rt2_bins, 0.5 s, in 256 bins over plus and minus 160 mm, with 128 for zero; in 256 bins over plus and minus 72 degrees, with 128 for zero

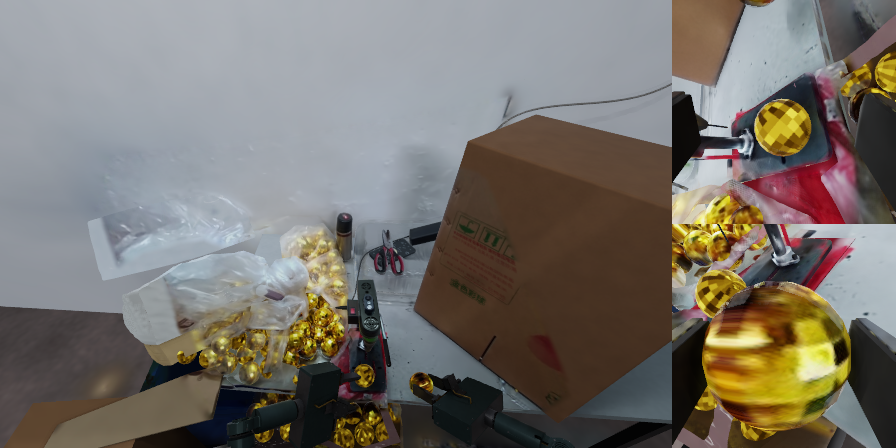R 407 -231 105, 61 61 -51, 52 -79 -33, 55. L 385 -41 130, 39 -74 -55, -69 17 -71, 67. Base. Camera 105 -1 891, 77 -1 -64, -1 -100 0

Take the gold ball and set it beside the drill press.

0 216 120 113 96 121 105 116 210 189 117 175 128 149 44 128 128 128
